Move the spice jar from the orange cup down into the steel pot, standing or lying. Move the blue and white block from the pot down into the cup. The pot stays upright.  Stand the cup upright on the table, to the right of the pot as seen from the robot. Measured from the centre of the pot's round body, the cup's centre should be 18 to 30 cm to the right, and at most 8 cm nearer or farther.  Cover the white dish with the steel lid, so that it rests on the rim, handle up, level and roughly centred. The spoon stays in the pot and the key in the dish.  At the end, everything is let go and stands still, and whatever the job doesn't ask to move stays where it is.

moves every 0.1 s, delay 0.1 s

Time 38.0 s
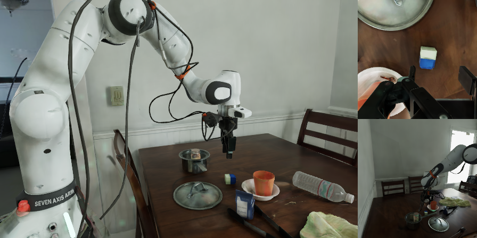C512 R549587462497600500495500600060e462460412

R512525502500507497500
R511522501500507496500
R511519501500506496500
R511517500500506496500
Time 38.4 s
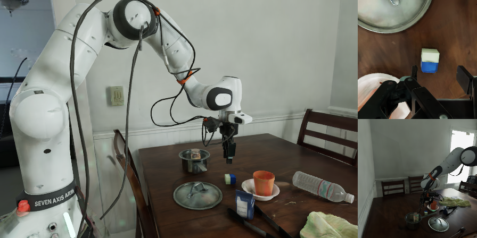C512 R550593462497600500500500600058e464462414

R511516500500505497500
R511516500499505497500
R511515500499505496500
R511513500499505496500
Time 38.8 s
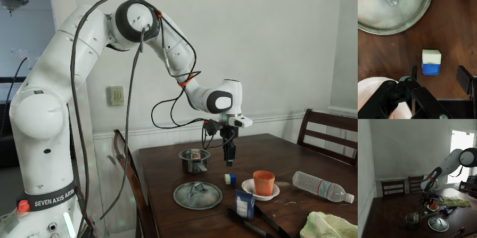C512 R550596461496600500502500600058e465464414

R510510501500504496500
R510508501500503496500
R510507501500503496500
R510506501499503496500
